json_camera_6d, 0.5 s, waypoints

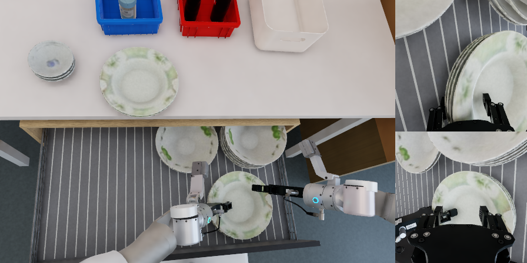R 185 160 815, -64 6 77, 77 16 62, 55. L 62 227 890, 35 8 94, 94 -11 -34, 56. Camera 728, 17 -32 -93
{"right": {"position": [0.185, 0.160, 0.815], "rotation": [0.085, -0.985, 0.148, 0.765, 0.160, 0.624], "gripper": 0.055}, "left": {"position": [0.062, 0.227, 0.890], "rotation": [-0.074, -0.991, 0.110, 0.936, -0.107, -0.336], "gripper": 0.056}}

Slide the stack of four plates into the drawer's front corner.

{"right": {"position": [0.168, 0.095, 0.784], "rotation": [0.086, -0.986, 0.140, 0.762, 0.155, 0.628], "gripper": 0.056}, "left": {"position": [0.116, 0.228, 0.897], "rotation": [-0.074, -0.992, 0.107, 0.931, -0.107, -0.348], "gripper": 0.055}}
